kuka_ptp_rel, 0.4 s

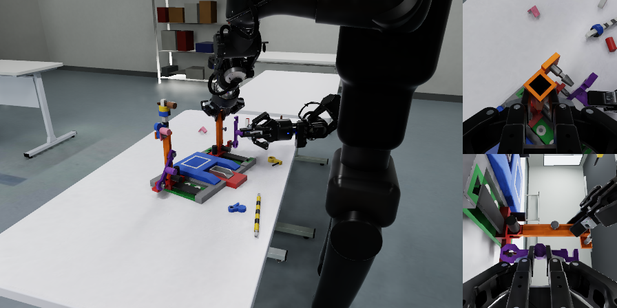R joints 1 -10 43 66 117 -1 -38, 385 -98 84, 85 52 -2, 2 0 100, 17. L joints -94 4 34 -74 63 -2 1, 448 -41 149, 40 -57 -72, -81 -58 1, 22. Camera 28 912 470, 34 -85 -40, -93 -37 0

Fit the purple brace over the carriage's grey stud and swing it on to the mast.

R: PTP_REL {A1 0.06, A2 0.17, A3 0.42, A4 -0.19, A5 -0.25, A6 -0.39, A7 0.16}
R: GRIP(0.0)
L: GRIP(0.0)
